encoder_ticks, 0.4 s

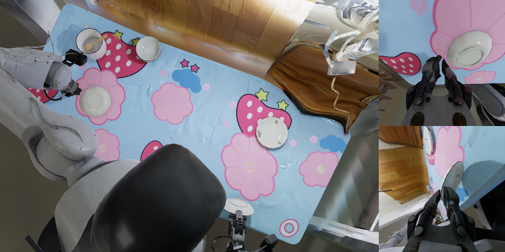R joints -44 -8 -28 -126 38 -22 -32, 216 -184 101, 68 53 -51, -41 -30 -86, 7. L joints 45 12 16 -107 -19 10 -17, 78 519 40, 1 0 -100, 39 -92 0, 0. Camera 149 -18 1470, 10 11 -99, 74 -67 0
1549,1960,1732,617,2477,1793,1681,7,2562,2189,2230,827,1836,2165,1854,0

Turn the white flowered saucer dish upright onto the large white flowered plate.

1594,1967,1769,555,2531,1861,1696,0,2562,2189,2230,827,1836,2165,1854,0
